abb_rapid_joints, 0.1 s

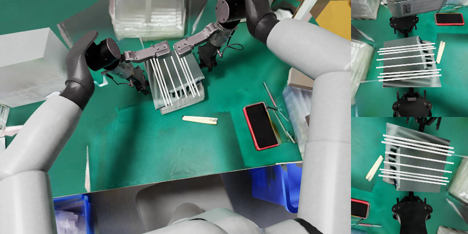R joints 89 34 -123 -50 42 -4 64, 519 -251 66, -4 32 -95, 99 10 -1, 0. L joints -79 2 101 -39 -32 25 -61, 525 -41 65, -2 -33 -94, -100 9 0, 0. Camera 142 -52 860, 28 -5 -96, -34 -94 -5
T_ROB_R: MoveAbsJ [89.1,33.9,-122.6,-50.4,41.9,-3.8,64.1], vmax, fine, tool0;
T_ROB_R: g_MoveTo 0.0;
T_ROB_L: MoveAbsJ [-79.2,2.4,101.2,-39.5,-32.2,24.9,-61.4], vmax, fine, tool0;
T_ROB_L: g_MoveTo 0.0;

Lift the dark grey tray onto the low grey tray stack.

T_ROB_R: MoveAbsJ [88.3,33.1,-122.2,-50.0,42.2,-4.8,63.9], vmax, fine, tool0;
T_ROB_L: MoveAbsJ [-78.6,1.8,101.0,-39.2,-32.5,24.1,-61.0], vmax, fine, tool0;
